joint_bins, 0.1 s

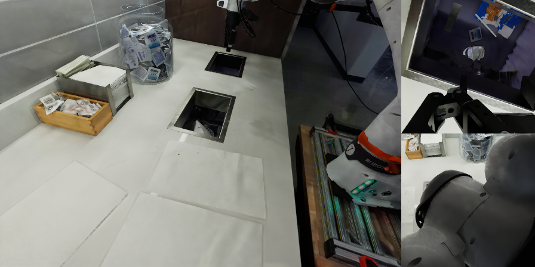R joints -37 49 -12 -64 12 114 -75, 552 -537 78, 4 1 -100, -41 91 -1, 68. Camera 373 508 419, 18 -72 -67, -94 -32 9

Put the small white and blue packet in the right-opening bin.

128 127 128 126 128 129 128 199
